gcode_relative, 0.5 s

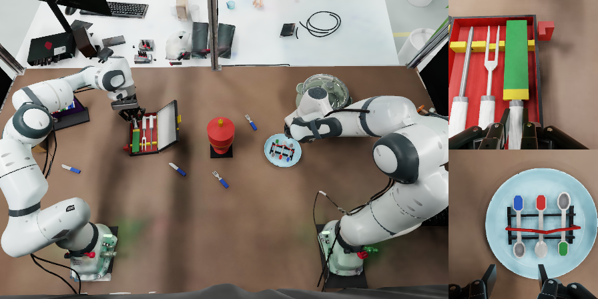R 451 -383 83, 0 0 -100, 34 94 0, 55. L 571 427 30, -47 -4 -88, -10 100 0, 18. Camera -150 -28 1208, 44 -1 -90, -1 -100 0

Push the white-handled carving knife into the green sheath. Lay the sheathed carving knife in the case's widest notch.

T1 G91 G1 X0.0 Y0.0 Z0.0 A0.0 B0.0 C0.0 S52.7
T2 G91 G1 X0.1 Y-0.2 Z-2.6 A0.0 B0.0 C0.0 S0.2
